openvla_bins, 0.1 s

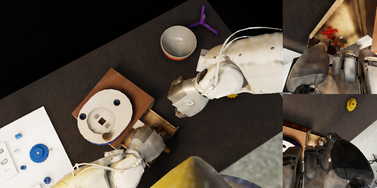R 134 20 830, 6 -5 100, 88 -47 -7, 27, tips -43 -76 195, -40 -113 198, -22 -78 99, -2 -81 93, 16 -87 81. L 41 154 918, 4 1 100, 56 -83 -1, 26, tips -43 78 190, -41 115 195, -20 79 100, 0 81 94, 18 85 83. Camera 955, 0 -30 -95

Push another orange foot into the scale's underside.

128 128 128 128 128 128 71 128 128 128 128 128 128 128 128 128 128 128 128 128 128 128 128 129 129 128 128 128 75 128 128 128 128 128 128 128 128 128 128 128 128 128 128 128
